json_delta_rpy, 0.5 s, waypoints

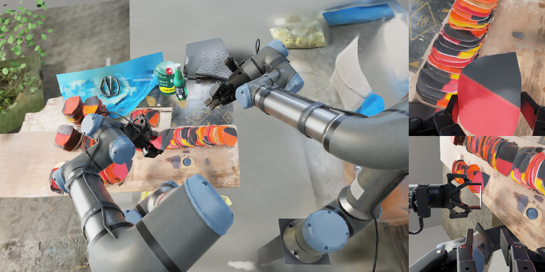R 439 44 290, -35 77 -53, 22 -48 -85, 32. L 346 259 144, 23 -49 -84, -91 -42 0, 69. Camera -137 44 1011, 52 3 -86, 1 -100 -3

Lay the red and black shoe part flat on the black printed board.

{"right": {"position": {"x": 0.0, "y": -0.3, "z": 0.2}, "rotation": {"roll": 0.1, "pitch": 0.1, "yaw": -0.1}}, "left": {"position": {"x": 109.9, "y": 0.7, "z": -1.3}, "rotation": {"roll": 10.2, "pitch": 12.3, "yaw": -1.1}, "grip": 0.75}}
